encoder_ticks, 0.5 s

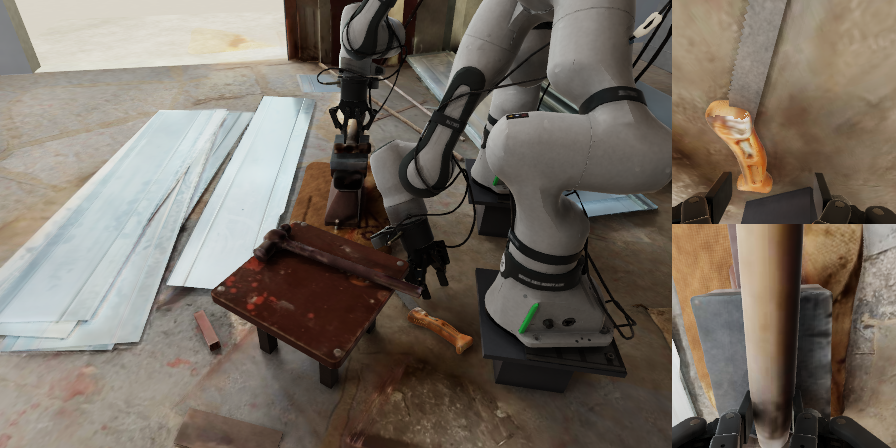R joints -5 2 -3 -150 27 148 57, 415 -278 234, -1 24 -97, -100 -2 0, 33. L joints 86 -43 -143 -150 -50 135 29, 154 125 70, -43 39 -82, -59 -80 -7, 67. Camera 240 900 829, 15 -78 -60, -98 -18 -1
1986,2076,2014,336,2350,3727,2693,33,3030,1556,421,343,1484,3584,2378,67

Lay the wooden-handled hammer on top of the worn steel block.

1987,2090,2018,343,2364,3735,2682,0,3030,1556,421,343,1484,3584,2378,66
